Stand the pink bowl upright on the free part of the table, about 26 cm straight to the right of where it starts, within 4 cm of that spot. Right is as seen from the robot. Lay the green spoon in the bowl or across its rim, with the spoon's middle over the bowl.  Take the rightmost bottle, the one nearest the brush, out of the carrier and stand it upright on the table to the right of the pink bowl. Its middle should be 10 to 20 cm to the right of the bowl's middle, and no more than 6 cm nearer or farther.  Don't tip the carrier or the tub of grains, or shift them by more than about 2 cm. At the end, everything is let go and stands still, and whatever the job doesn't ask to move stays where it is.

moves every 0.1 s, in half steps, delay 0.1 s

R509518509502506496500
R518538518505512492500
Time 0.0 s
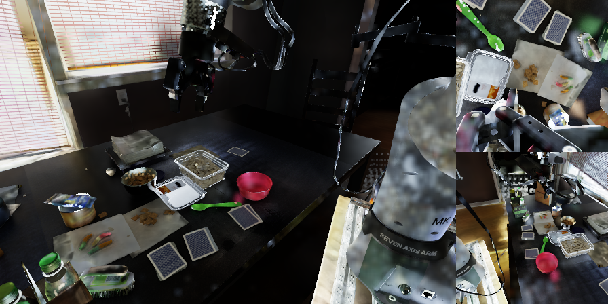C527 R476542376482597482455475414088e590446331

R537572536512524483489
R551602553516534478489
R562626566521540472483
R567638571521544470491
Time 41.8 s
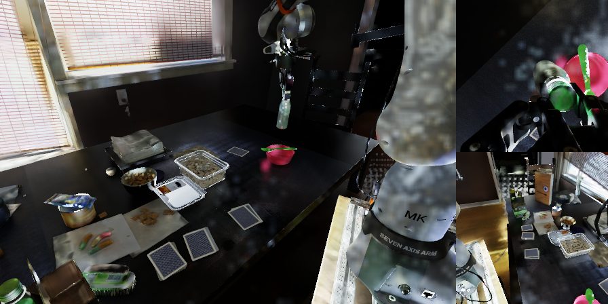C527 R563562495516599502500502400027e569463378

R531614549496504496490
R519604532
R514590521
R513564515
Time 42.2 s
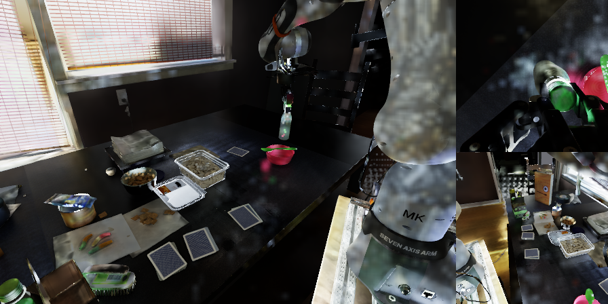C527 R565581500517598499499499400027e567472388

R513546513
R513526511
R513514509
R515506510
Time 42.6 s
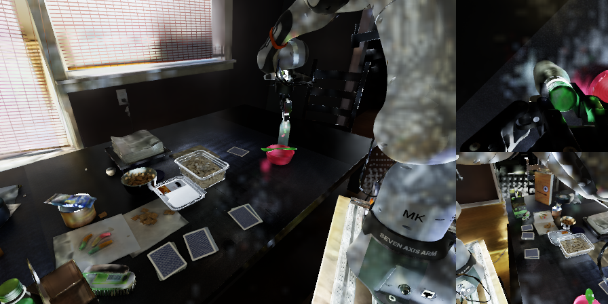C527 R565587500518598499499499400027e566474390

R515502510
R515500508
R513500507
R513500507
R513500507
R512500505
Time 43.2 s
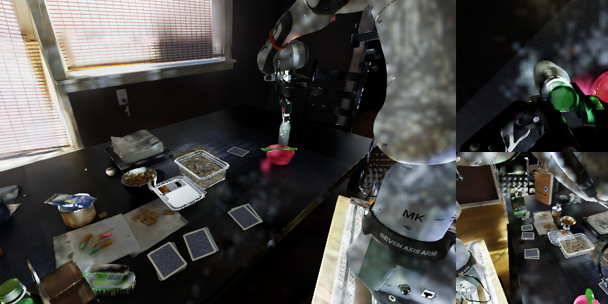C527 R566587501518598500498500400027e566475391

R510500505
R504500502
hold
hold
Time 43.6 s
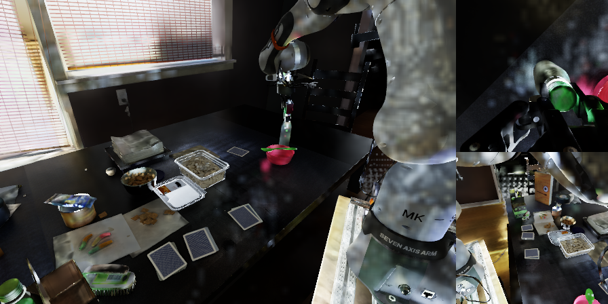C527 R567587501518598500498501400027e566475391

hold
R498500500500500500540
R498500500500500500540
R498500500500500500540
R500502498500500500534
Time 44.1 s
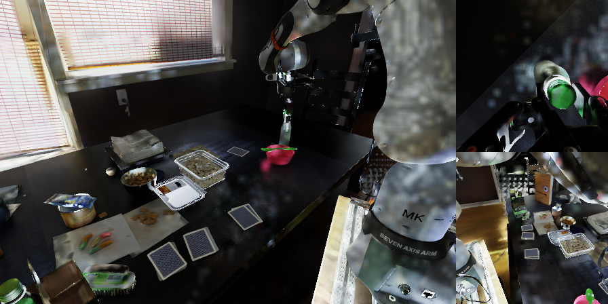C527 R567586502517598501498501400049e566475391

R500504496500500500525
R500504496500500500516
R500504496500500500507
R500504496
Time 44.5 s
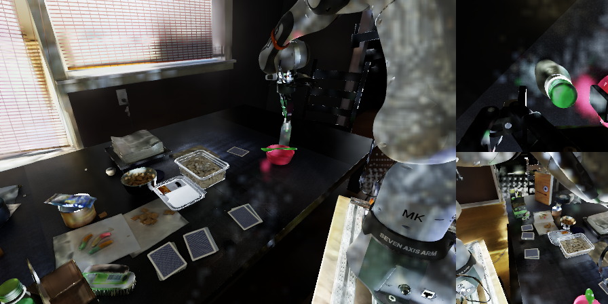C527 R567586502517598501498501400070e566475391

R500504496
R500502496
R500502496
R500500496
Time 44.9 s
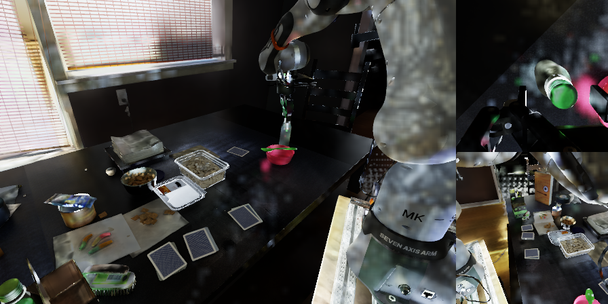C527 R567587502517598501498501400070e566475391

R500500496
hold
R500476498
R500456498
R494424497
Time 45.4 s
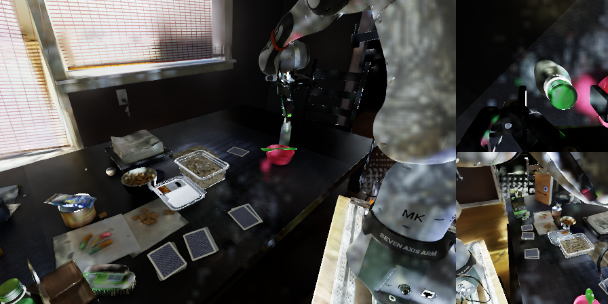C527 R567587502517598501498502400070e566474390

R490398495
R487400493
R487414491
R495444491
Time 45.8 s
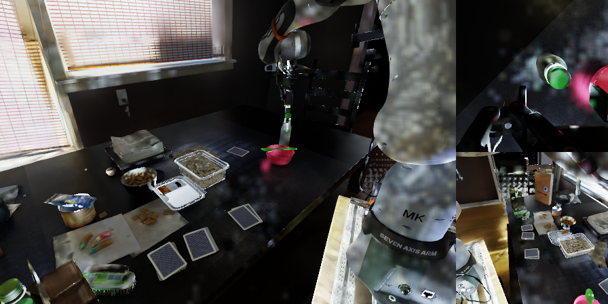C527 R564574502515599503499503400070e567471388

R503470492494502495500
R509486495494502495500
R511490495496502496500
R510490497496502496500
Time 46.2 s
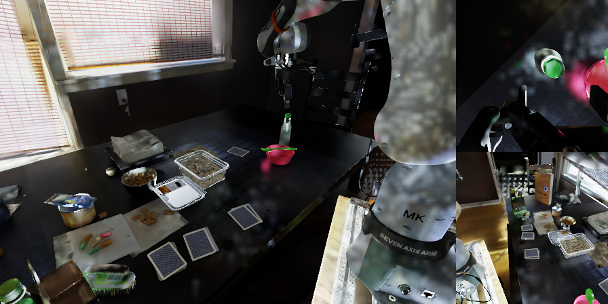C527 R563572501515599502499502400070e567470386

R510490497496502496500
R508490499
R506492503
R504496502
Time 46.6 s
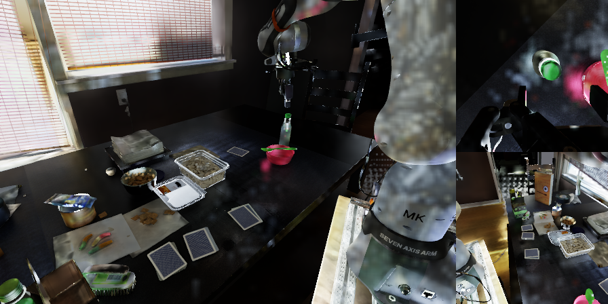C527 R564571501516599501499501400070e567470386

hold
hold
R500504502
R500504502
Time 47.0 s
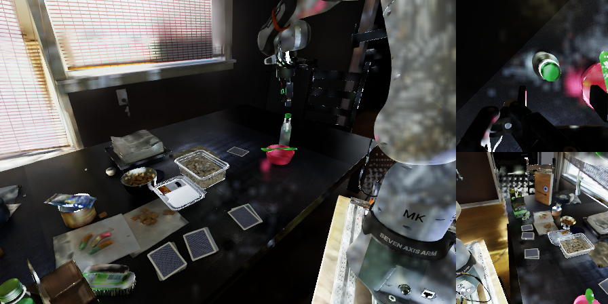C527 R564570501517599500499501400070e567470386

R500504502
R500504502
hold
hold
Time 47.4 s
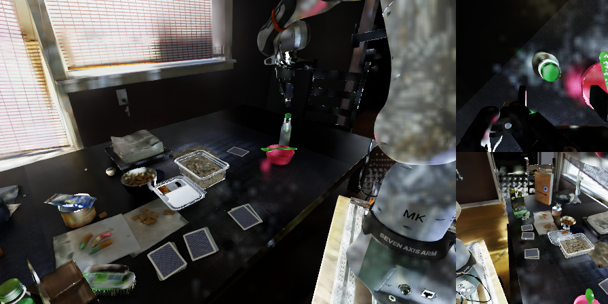C527 R564571501517599500498500400070e567470386

hold
hold
hold
hold
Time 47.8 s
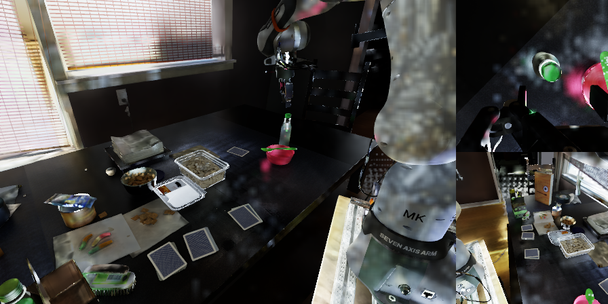C527 R564571501517599500498501400070e567470386

hold
hold
hold
hold
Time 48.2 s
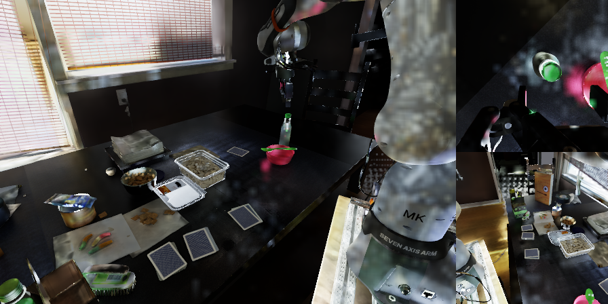C527 R564571501517599500498501400070e567470386

hold
hold
hold
hold
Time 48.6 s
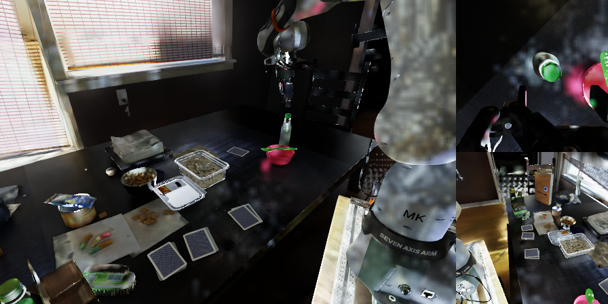C527 R564571501517599500498501400070e567470386

done
